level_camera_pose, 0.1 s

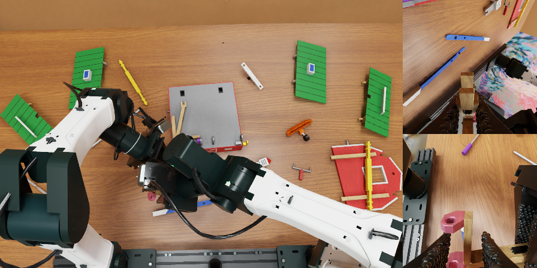R -93 622 90, -67 74 -6, 2 10 100, 31. L -80 655 157, 73 59 -35, 64 -76 6, 16. Camera 789, 0 94 35, 100 0 0
R477656272433574494502510600031 L480664289573559465564424506016

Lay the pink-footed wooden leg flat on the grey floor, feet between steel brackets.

R478658272436576496505510599030 L480664289573559464564424506000
